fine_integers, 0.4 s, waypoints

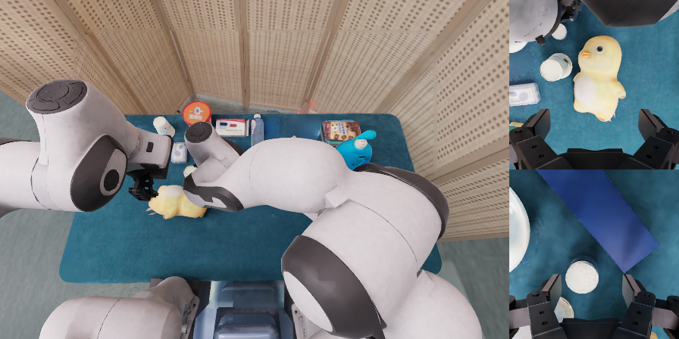R 424 137 80, -1 0 -100, -87 -49 1, 60. L 333 252 318, 2 1 -100, -100 -1 -2, 85. Camera 150 -13 871, 37 1 -93, 6 -100 1
42389,13722,7964,27045,-15885,-180,5951,33308,25209,31775,-22194,21958,-37,8499

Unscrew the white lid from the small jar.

43110,15087,6356,26997,-15949,2,6000,33308,25209,31774,-22194,21958,-37,8500
